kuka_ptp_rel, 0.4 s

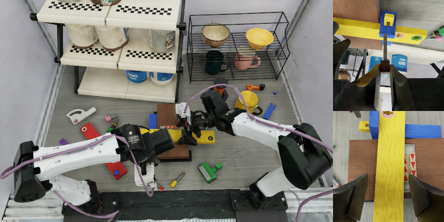R joints 33 84 46 -9 -45 -37, 232 -24 111, 2 86 -50, 100 -2 1, 67. L joints -72 75 65 -67 -21 109, 172 86 179, 39 -8 -92, -3 99 -10, 14. Camera -193 21 953, 53 0 -85, -2 -100 -1

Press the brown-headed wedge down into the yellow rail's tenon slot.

R: PTP_REL {A1 1.84, A2 2.33, A3 0.39, A4 3.07, A5 1.49, A6 1.58}
R: GRIP(66.8)
L: GRIP(0.0)
